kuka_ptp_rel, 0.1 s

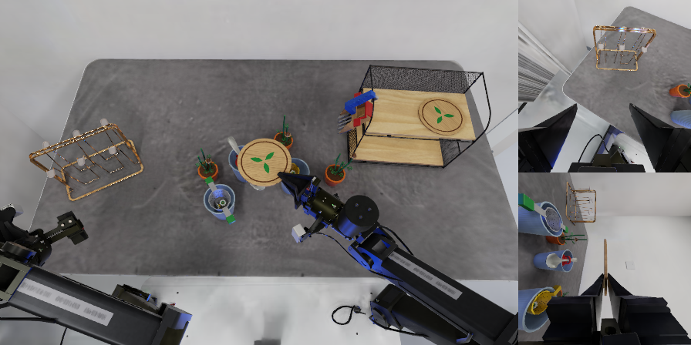R joints 40 61 28 32 -11 -91, 270 -43 253, 62 78 -4, 4 2 100, 4. L joints 69 50 69 -80 23 32, 132 439 251, 49 30 -82, 51 -86 0, 90. Camera -7 2 887, 41 1 -91, 1 -100 -1

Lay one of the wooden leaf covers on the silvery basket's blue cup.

R: PTP_REL {A1 0.33, A2 1.38, A3 -0.32, A4 1.46, A5 -0.42, A6 0.04}
R: GRIP(0.0)
L: GRIP(90.5)
